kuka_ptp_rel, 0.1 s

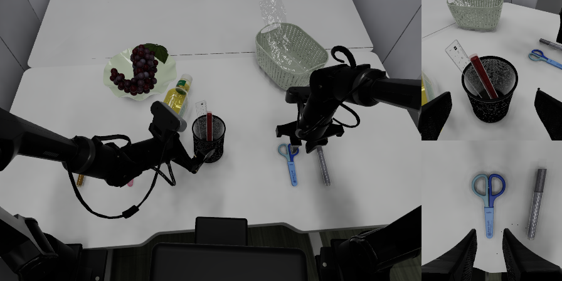R joints 19 95 -50 0 52 15, 251 -228 93, 0 0 -100, 1 -100 0, 30. L joints -48 95 -25 -1 -36 2, 259 28 121, 59 -64 -49, -74 -68 -1, 99. Camera -114 -1 697, 54 -1 -84, -1 -100 1

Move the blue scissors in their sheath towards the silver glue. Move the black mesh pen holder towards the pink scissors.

R: GRIP(31.0)
L: PTP_REL {A1 -0.07, A2 -0.65, A3 0.35, A4 -0.14, A5 0.30, A6 0.08}
L: GRIP(99.7)
